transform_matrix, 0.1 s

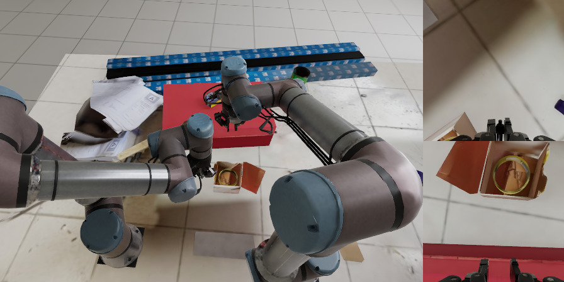R 445 -51 190, 4 -6 -100, -17 98 -7, 26. L 268 54 104, 0 0 -100, 57 82 0, 11. Camera -153 -9 939, 57 4 -82, 9 -100 2
right matrix: -0.985 -0.168 0.044 0.445 -0.170 0.983 -0.065 -0.051 -0.033 -0.071 -0.997 0.190; gripper: 0.026
left matrix: -0.820 0.572 -0.005 0.268 0.572 0.820 0.004 0.054 0.006 0.000 -1.000 0.104; gripper: 0.011

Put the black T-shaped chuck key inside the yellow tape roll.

right matrix: -0.973 0.231 0.007 0.531 0.231 0.973 -0.008 -0.037 -0.009 -0.006 -1.000 0.241; gripper: 0.040
left matrix: -0.693 0.721 -0.004 0.294 0.721 0.693 0.005 -0.048 0.006 0.000 -1.000 0.125; gripper: 0.000
